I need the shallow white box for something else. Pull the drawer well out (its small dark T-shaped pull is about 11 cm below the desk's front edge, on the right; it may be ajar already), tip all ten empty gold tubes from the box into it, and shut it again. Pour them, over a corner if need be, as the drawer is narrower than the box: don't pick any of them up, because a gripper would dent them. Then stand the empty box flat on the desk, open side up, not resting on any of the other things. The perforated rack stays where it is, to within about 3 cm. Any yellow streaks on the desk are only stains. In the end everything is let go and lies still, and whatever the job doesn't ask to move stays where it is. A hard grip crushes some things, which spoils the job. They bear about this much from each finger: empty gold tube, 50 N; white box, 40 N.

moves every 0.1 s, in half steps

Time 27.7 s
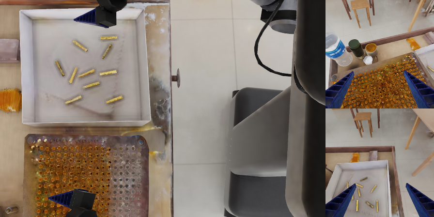C580 R459688343419559498498501600104e564683340 L446688233421558521526500597103e552683210

R510508497500500502500 L500504504500500496495
R522514493498498504500 L500508506500500492495
R547530485496496506494e591494521 L499514514497500484491e456488470
R567540482496496506494e626484525 L499518520497498476494e438480464
R595560481498494504493 L502522534494500468491
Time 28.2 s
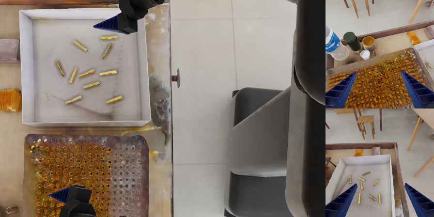C580 R467693341416555495496503600099e581682342 L447691236428567519524498597094e543681206

R611564478496494504495 L507526544494500462494
R621572479496496498494e663418507 L511524551492498460491e407464515
R621570479496496496500e641400522 L517522555492496460494e394436466
R619576475496494494495 L528518561490496461491
R617584477496496492500 L534516560486496461494
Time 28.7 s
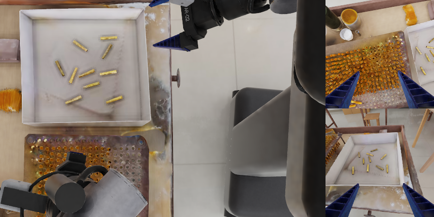C580 R495709335415552489491506599091e619661342 L452697250458590514519494598080e517667202

R611592478497496488494 L540512568486496469491
R605598474497494486500 L545510578488492473494
R584608471495494482494 L543512586491490482491e447448561
R570620470495494478500 L535514590492488492494e466470574
R532612468495494478495 L521524583496488502492
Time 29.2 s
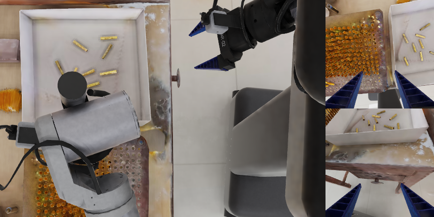C580 R520738328425564483487511598082e626653345 L464701274476597503508499600065e499651215

R506606470497494478500 L504528572499488510494
R481582475497496484494 L495528552501488510491
R477566481497496486495 L490526541500490508494e490482527
R477542487499498490494 L487520523498492504492e483470513
R485526491 L487512511498496504494
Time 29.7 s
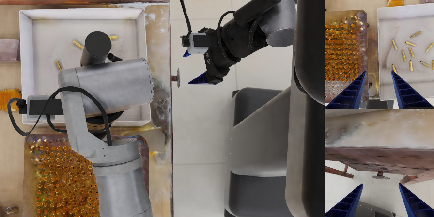C580 R516756322434572479485515598074e616665343 L462708285470595500499499600052e498649224

R492512496e486510509 L492506504
R498504500e495502512
hold
hold
hold
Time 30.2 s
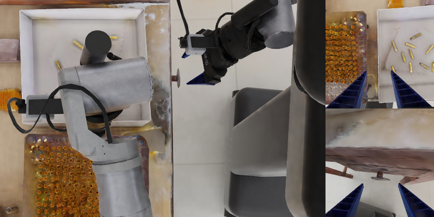C580 R515757323434573479486515598073e614666344 L462708286469595500498499600050e498649224

R500504498498500498488 L500512500500500500479
R498506498498500498488 L500524498500502500479
R494514496500500500494 L498548496498502500475
R490520495 L494566496498500500485e504506496
R486524493 L496560496498500498491e500500498
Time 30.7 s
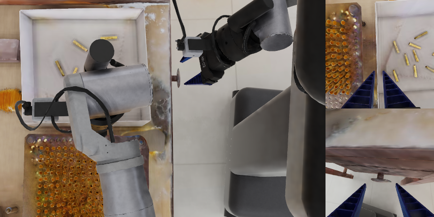C580 R514760322435573479486516598062e612668344 L461719286469595500499499600017e499651224

R484526493 L490542493
R484524493e474516507 L490532497
R484522493e475516509 L494530498
R486520495 L494528498500500500494
R488516495 L494528498500500500494
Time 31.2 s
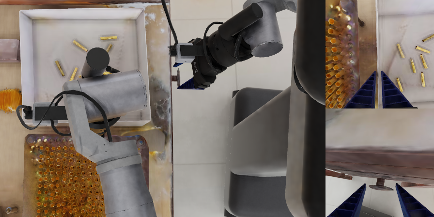C580 R510765320435573479486515598062e607671344 L459726286469595500499499600012e500652225

R492510496500498500460 L496520496
R494506496500498500460 L498514498
R498504500500500500460 L498506500500502500491
R500502500500500500479 L500502500500502500491
R500502500500500500491
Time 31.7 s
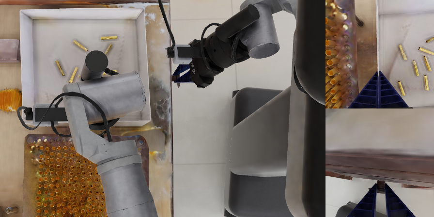C580 R509766320435573478485516598018e605672345 L458729285469595500499499600003e501653226

R500502500500500500491
R500502500500500500491
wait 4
R508500502 L500496498
R518500501 L500492498
R542500502 L502480502
R558500501 L502468504
R578500502 L502454504
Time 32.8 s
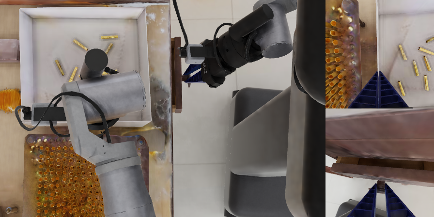C580 R518766320434572478485516598018e611668345 L458725285469595500499500600003e500651225

R590500501 L504448504
R594500503 L510440507
R594500503 L514436507
R594500503 L520440507
R594500503 L522448507e482464495
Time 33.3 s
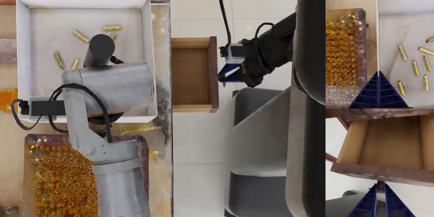C580 R541766320434572478485516598018e621658347 L463711285469595500499500600003e497647223

R582500503 L522462507e482462495
R570500502 L516468505
R548500503 L516480503
R532500502 L510486503
R516500503 L506492502e492478498
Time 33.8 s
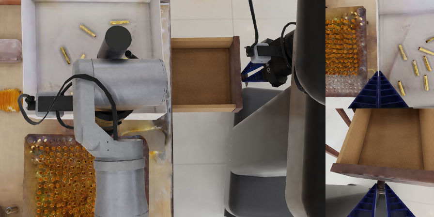C580 R554766320435572478485516598018e625652347 L467705286469595500499500600003e495642223

R508500502 L502496502e492478498
R504500502 L496498500
R504500502
R504500502
hold
hold
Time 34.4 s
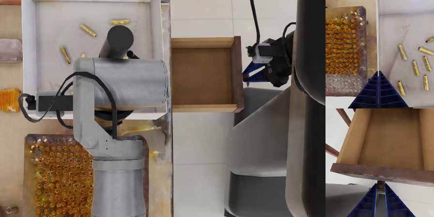C580 R555766320435572478485516598018e626652347 L467705286469595500500500600003e494640222

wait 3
L494494504498504502498
L486490507496510504498
L473482516491522511498
L461474524487530515498e488454531
L456464541485536523498e488446541
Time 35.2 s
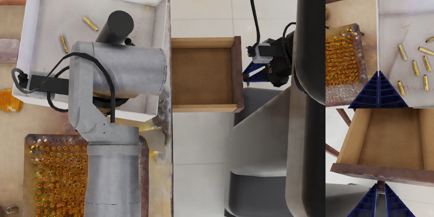C580 R555766320435573478485516598018e626652347 L460700290461592500517507598003e492633227

L453456547484542529498
L463456554486542529498
L469458554490538529498
L477460555492536527498
L483462555493534524498
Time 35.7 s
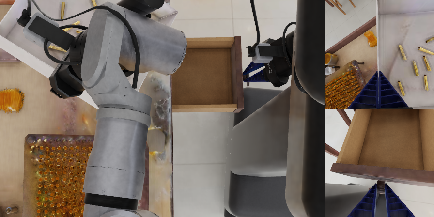C580 R555766320435573478485516598018e626652347 L451689305440579509546525585003e491625235

L491462555497534526498
L495462550499534526498
L503464548501534526498
L507464546503534526498
L516468541505534526498
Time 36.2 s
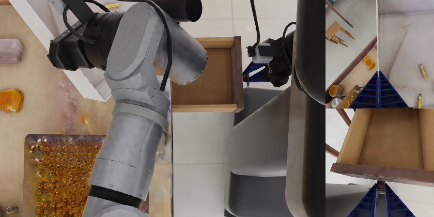C580 R555766320435573478485516598018e626652347 L451679318428562531562537569003e491622235

L520470539507534526498
L528478536511534523498
L532482534515536523498
L536488532519540521498
L538494530521542519498
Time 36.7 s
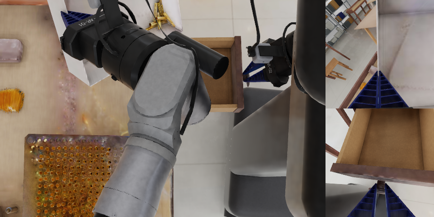C580 R555766320435573478485516598018e626652347 L457672328431541560572544554003e490624226

L541500512525538517498e510556425
L542504498527534516498e517568419
L545512475527522512498
L548514461527514512498
L552518457525512513498
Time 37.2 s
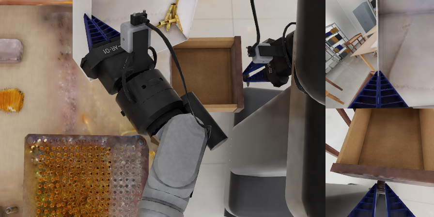C580 R555766320435573478485516598018e626652347 L469671325447508584577545545003e497642206

L547520453523510511498
L543516453523506513498
L539516452523504515498e559560453
L537516450523502515498e556552461
L533516448521500515498
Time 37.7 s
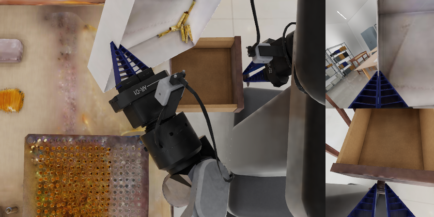C580 R555766320435573478485516598018e626652347 L480673313453481586574545550003e510656193

L535514450521500517498
L535516450521500517498
L537518450521498517498
L537518450521498519498
L539520452521498519498
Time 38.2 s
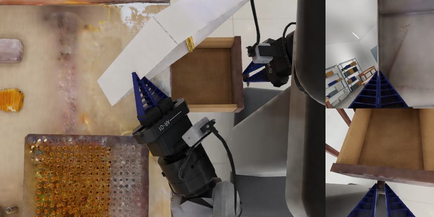C580 R555766320435573478485516598018e626652347 L490676300458456579566545560003e518664193

L537522452519498519498
L534522458517498517498
L530520462515498515498
L523516475511498509498
L515512483506498506498e527520508
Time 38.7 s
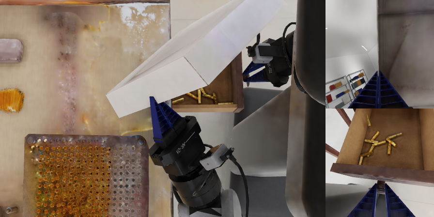C580 R555766320435573478485516598018e626652347 L497680291464441572559545567003e524670198

L510504491e518512501
L500502496
hold
hold
hold
L502496498
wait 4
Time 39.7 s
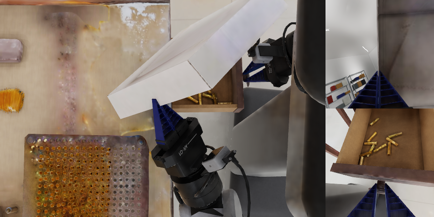C580 R555766320435573478485516598018e626652347 L498680290464440571559544568003e526672198

L494496506498500496498
L489490515494502494498
L474480534485502487498
L461474546479502481498
L454466563475504475498
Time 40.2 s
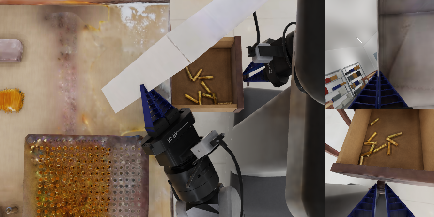C580 R555766320435573478485516598018e626652347 L491678298458455579565546561003e521666193

L446464573470502472498
L450464573472502474498
L456470569473502476498
L461476558475500479498
L467476552479500483498
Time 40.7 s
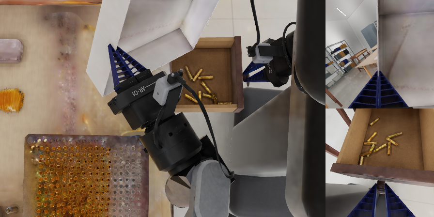C580 R555766320435573478485516598018e626652347 L477673315450490586575545549003e512657193

R500500502500500500540 L467482550479498483498
R500500502500500500540 L467480550479498485498
R500500500500500500538 L461478550477494487498
R498500500500500500518 L455478549473490488498
R498500500500500500506 L458480542471486486498
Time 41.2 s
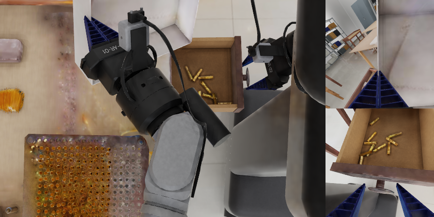C580 R555766320435573478485516598065e626652348 L466671326444519580578543545003e497643207

L454484535471480486498e461438580
R494500500 L459490510471470486498e477456579
R490500501 L461494486473460484498
R480498499 L462504472475458479498
R472498498 L462512466479456475498
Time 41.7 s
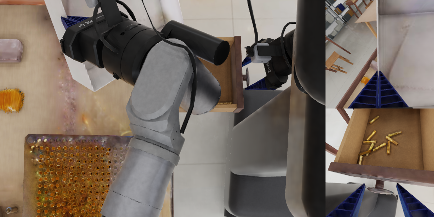C580 R554767320436574478485516598066e625653347 L456673324429549550570542558003e492632227

R456496499 L462526458482456469498
R448494499 L463536454486458465498
R438492500 L469546444490458463498
R432492498 L481552441494458462498
R424492498 L498556436500456462498
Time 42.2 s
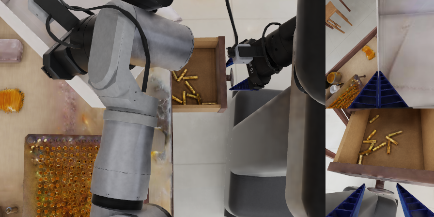C580 R543767320436574478485516598066e622657347 L450684309438576516555528579003e493632235

R422492498 L512558431504454464498
R422492498 L530552432506452468498
R424492498 L542546433508452469498
R424492498 L553542443512452473498e498510468
R424492498 L559540451515450475498e498508464
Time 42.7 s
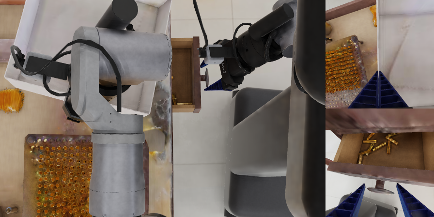C580 R526768320436574478485516598066e615665346 L460697292459591500518509598003e494638230

R426492498 L534558462513462481498
R426492498 L510580469513470483498
R436494500 L487594479509480487498
R446494499 L473600490506490494498
R460494498 L482586495
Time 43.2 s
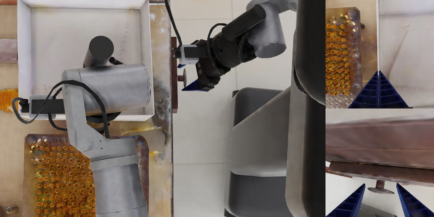C580 R512767320436573478485516598066e607671345 L460718287469595501499499600003e497646224

R470494498 L494568496
R476496499 L498546500
R480496499 L500534498
R484496499 L498522500
R488494499 L500516502
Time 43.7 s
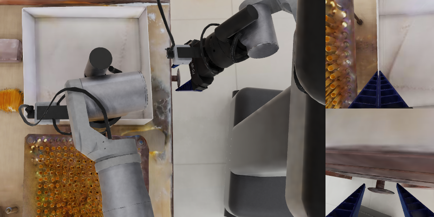C580 R509767320435573478485515598066e604673345 L459728286469595500499499600003e499650226

R490494499 L500508502
R492494498 L500504502
R492494498
R492494498e494500508
R492494498e494500508
